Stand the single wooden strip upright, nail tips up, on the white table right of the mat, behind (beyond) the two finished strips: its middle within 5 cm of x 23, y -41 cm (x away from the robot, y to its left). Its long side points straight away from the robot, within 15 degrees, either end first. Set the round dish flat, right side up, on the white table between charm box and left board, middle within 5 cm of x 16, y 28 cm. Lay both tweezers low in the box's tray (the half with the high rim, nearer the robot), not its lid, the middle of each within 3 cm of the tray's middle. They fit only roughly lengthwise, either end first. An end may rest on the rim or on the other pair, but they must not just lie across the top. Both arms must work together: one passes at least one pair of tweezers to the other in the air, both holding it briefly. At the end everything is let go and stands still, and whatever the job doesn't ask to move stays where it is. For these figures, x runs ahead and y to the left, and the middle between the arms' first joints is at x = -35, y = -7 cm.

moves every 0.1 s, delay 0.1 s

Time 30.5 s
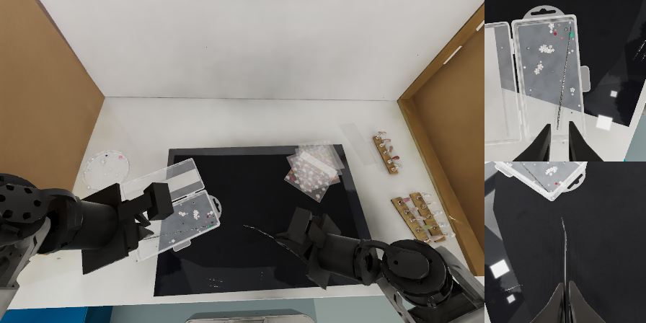C562 R520617269436571529542501591005e609583159 L465605269535593515534502406016e406571161

R447492518502485500495 L483477430508474480513e572495367
R442494517502484501495 L478476424510471479516e592487354
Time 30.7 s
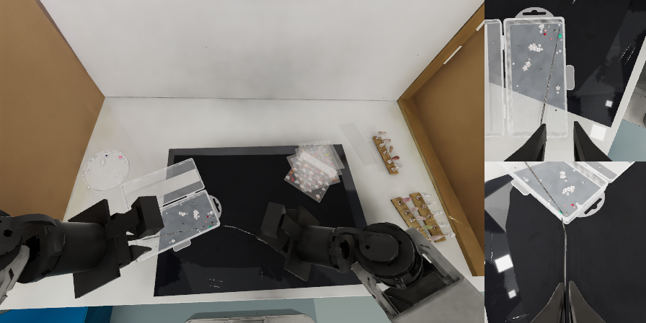C562 R511616271434571522532501595005e607585169 L465604264540590518540501408025e410571152

R438494517502484501495e467509554 L474476415511469478511e610475345
R438494519502484501495e463507554 L471478413510471481511e607467352
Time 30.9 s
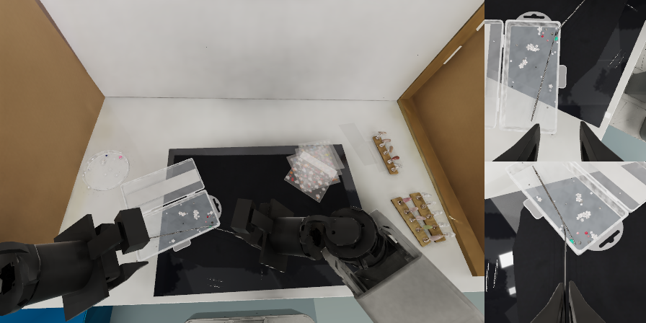C562 R500616272432571514521501598005e602587178 L464602259544587524546501411035e417572142

R438493518501485501495 L467479413509473484507e604460362
R448492516501487501495 L468482424507477488500e593462384
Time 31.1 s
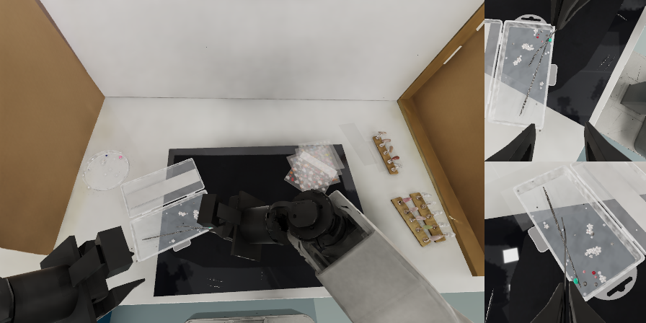C562 R487616274430571506510501600005e595588188 L464600254548583529551500414042e424571131

R458493515502489501495 L471485436505480492500e582467406
R468495511501492501495 L476488448503484495500e570473428
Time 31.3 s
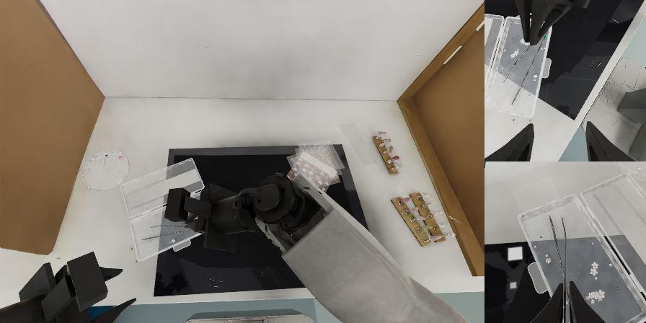C562 R477615276429571500500500600005e589588196 L462598247550579535557500418043e433569121

R477497509500494500495 L483492461502489496500e556480450
R487498505500496500495 L491496475501493498500e537487470
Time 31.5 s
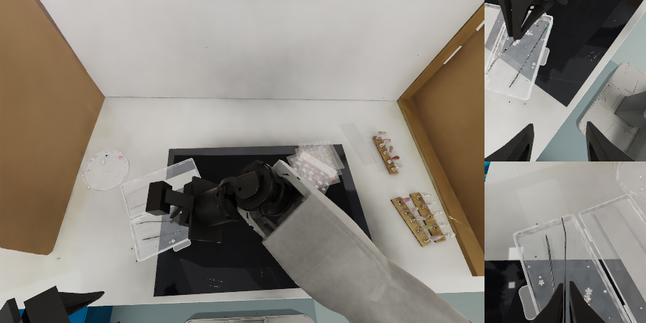C562 R471614277429570497495500600005e585588201 L458596240549577540563500422043e442566112

R494498502 L498499488500497499500e518494487
R499498502 L502499498
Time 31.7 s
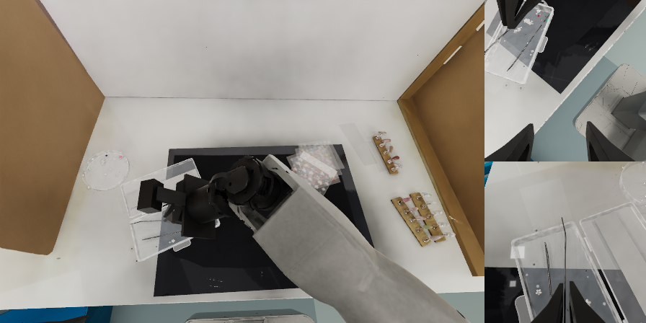C562 R469614278429570495493500600005e583587204 L457597235548577542567499426043e449563106

L500498503
L499498501
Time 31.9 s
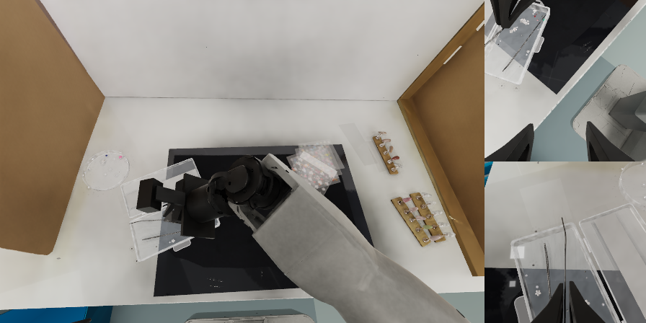C562 R469614278429570495493500600005e583587204 L457597235549577542567498426043e450563105

L499499500
hold
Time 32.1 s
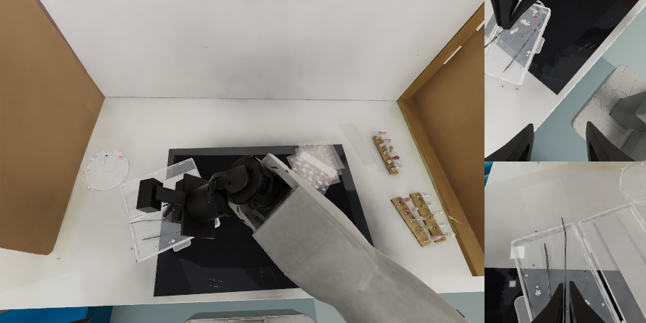C562 R469614278429570495493500600005e583587204 L457596235549577542567499425043e450563105

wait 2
R500509500
R499519501
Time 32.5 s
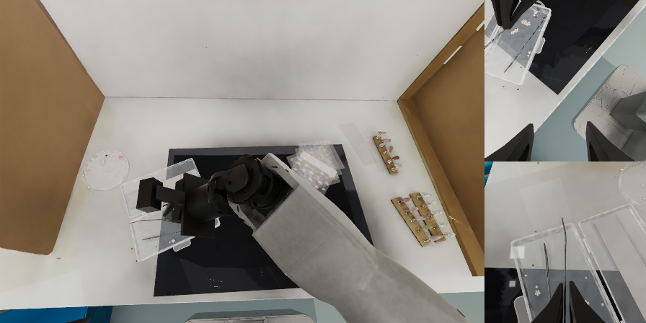C562 R468614278429570495492500600005e583587204 L457596235549576542567499425043e450563105

R499523500
R499521499
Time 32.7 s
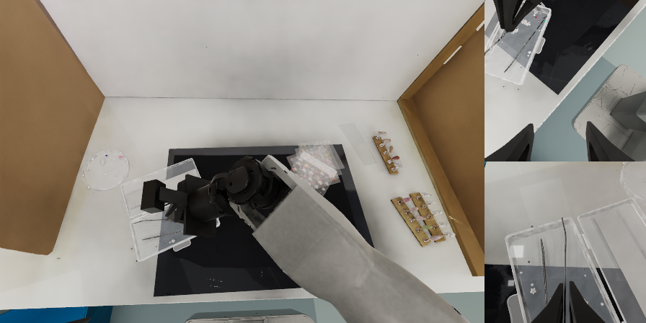C562 R469617279429570495492500600005e583587204 L457596235549576542567499425043e450563105

R498515498
R498512497
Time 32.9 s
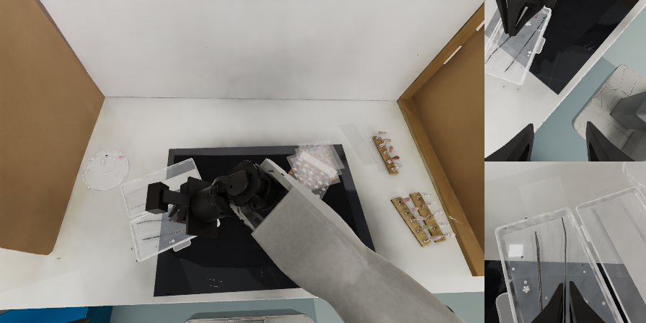C562 R469622279430571495492500600005e582587204 L457596235549576542567499425043e450563105

R499507498500500500514
R499504498500500500509
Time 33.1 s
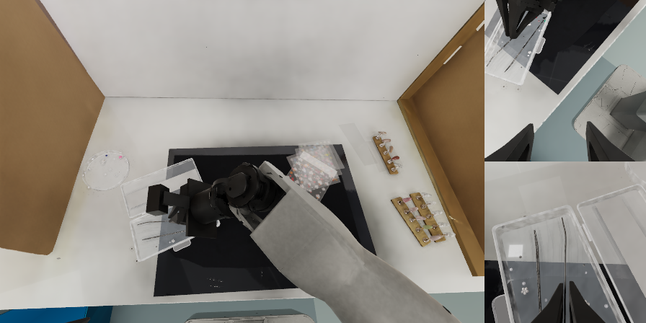C562 R469623279429571495492500600006e582587203 L457596235549576542567499425043e450563105

R499501498500500500506
R499501498
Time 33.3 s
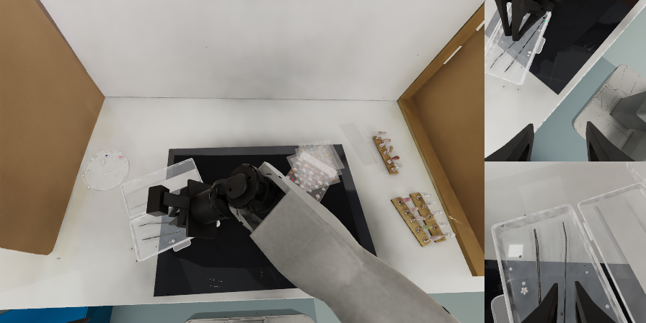C562 R469623279429571495492500600014e582587203 L457596235549576542567499425043e450563105

R499501498
R499502499
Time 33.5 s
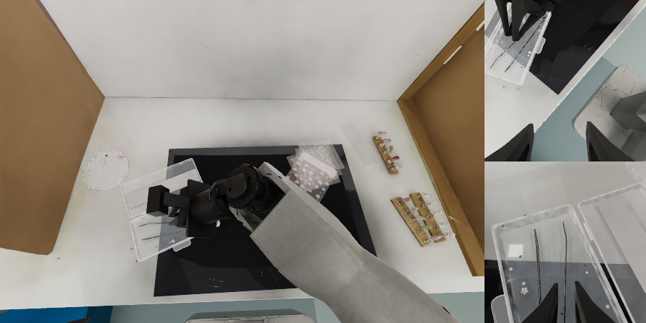C562 R469623279429571495492500600014e582587203 L457596235549576542567499425043e450563105

R500492499
R500481499
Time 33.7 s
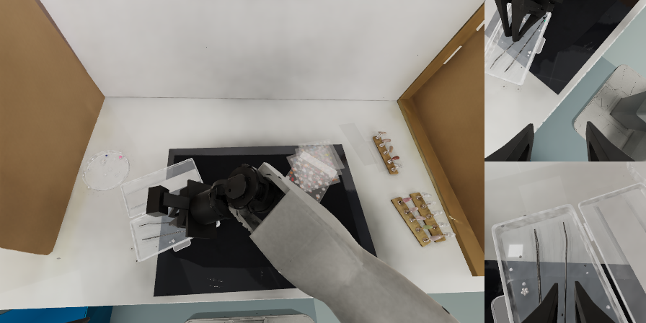C562 R469623279430571495492500600014e582587203 L457596235549576542567499425043e450563105

R499465500500500500515
R500456500500500500515
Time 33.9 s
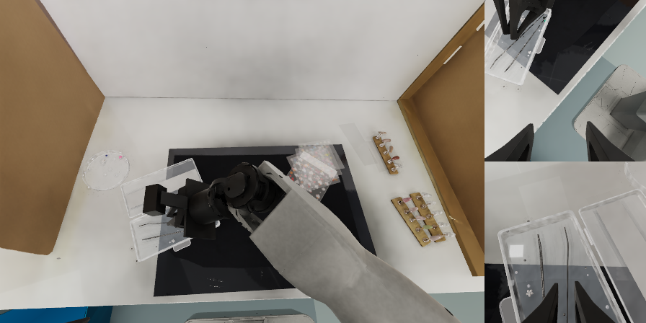C562 R468619278430571494493501600017e582587203 L457596235549576542567499425043e450563105

R500456503501500501527
R501460504502500501520
